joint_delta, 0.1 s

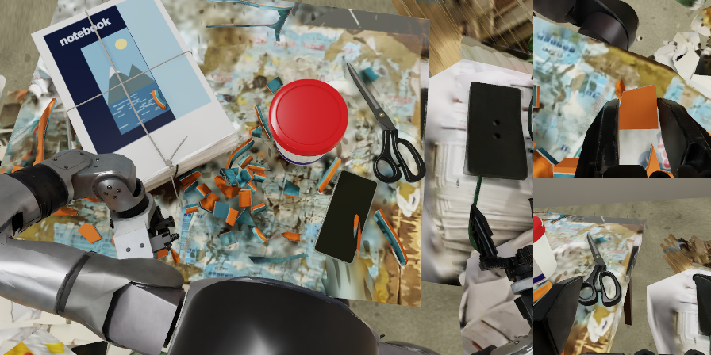R joints 2 -25 -56 -33 18 54 66, 237 -279 174, 89 35 -28, 35 -93 -5, 81. L joints -26 103 -58 -17 0 -52 -59, 60 206 56, -45 -27 -85, -50 87 0, 26. Camera 63 20 704, 24 6 -97, 26 -97 0

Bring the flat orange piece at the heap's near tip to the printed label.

L524495489566571448562489
